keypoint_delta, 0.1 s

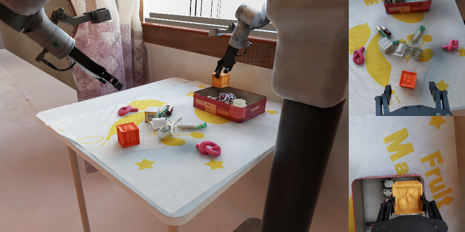R 199 262 1056, -26 92 30, 75 0 66, 46. L -171 185 654, 53 71 47, 66 -1 -75, 72. Camera 384, 0 40 92, 100 0 0

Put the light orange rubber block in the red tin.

R499506508508502502493504487 L500500500
